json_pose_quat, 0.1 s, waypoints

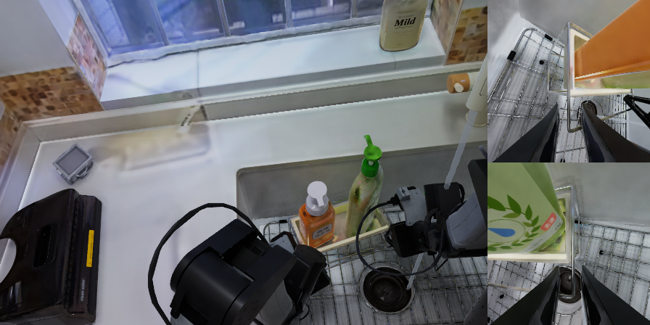R 419 -200 -124, 46 34 -82, 28 -93 -23, 32. L 361 -6 -120, 64 -26 -72, 24 -83 51, 33. Camera -3 6 772, 59 11 -80, -2 -99 -16
{"right": {"position": [0.419, -0.200, -0.124], "rotation": [0.151, -0.948, -0.105, -0.261], "gripper": 0.032}, "left": {"position": [0.361, -0.006, -0.120], "rotation": [0.212, 0.905, 0.202, 0.307], "gripper": 0.033}}

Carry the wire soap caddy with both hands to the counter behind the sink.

{"right": {"position": [0.419, -0.202, -0.124], "rotation": [0.145, -0.951, -0.094, -0.258]}, "left": {"position": [0.364, -0.004, -0.119], "rotation": [0.213, 0.906, 0.202, 0.306], "gripper": 0.032}}
